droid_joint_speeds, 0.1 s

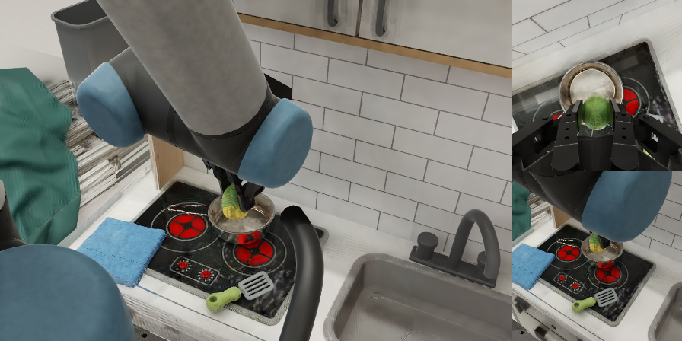R joints -193 -84 146 -162 -91 12, 387 42 81, 16 -6 -99, -42 -91 -2, 31. Camera -151 -222 581, 73 32 -61, 40 -92 0

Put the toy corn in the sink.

[-0.17, -0.03, 0.04, -0.01, 0.03, -0.16, 1.00]
